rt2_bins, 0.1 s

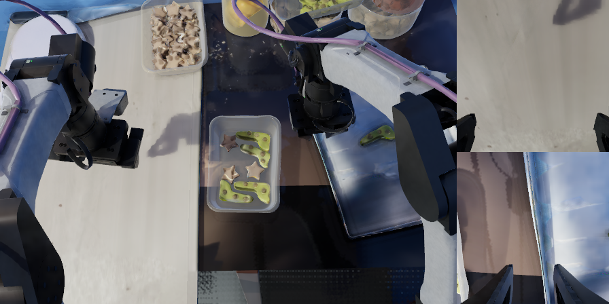R 359 -146 70, -6 -1 -100, -5 -100 1, 30. L 346 218 134, -1 0 -100, -29 -96 0, 89. Camera -1 8 860, 41 1 -91, -14 -99 -8

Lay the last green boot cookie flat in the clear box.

0 128 121 128 128 129 113 168 128 128 128 128 128 128 0
